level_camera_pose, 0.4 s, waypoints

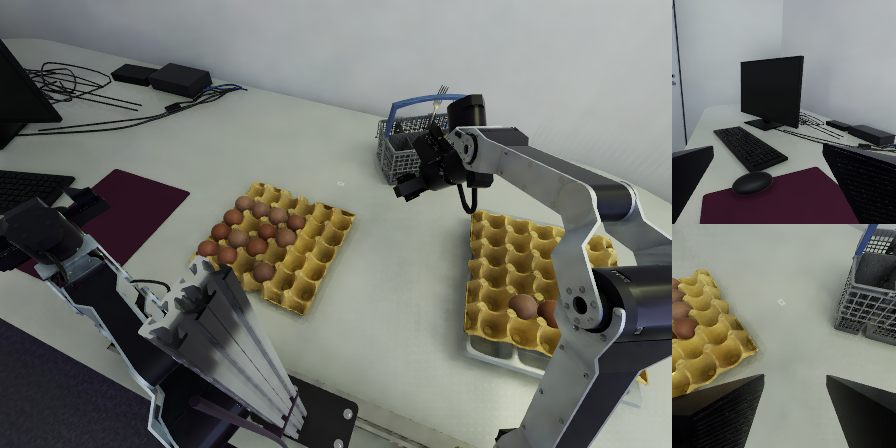R 155 470 473, -33 80 50, 86 3 51, 49. L -514 402 353, -76 2 65, 65 -2 76, 88. Camera 627, 0 79 62, 100 0 0
R539618368467580550586503551049 L372600338424502565565498576088

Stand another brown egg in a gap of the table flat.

R582614345486577562598503518049
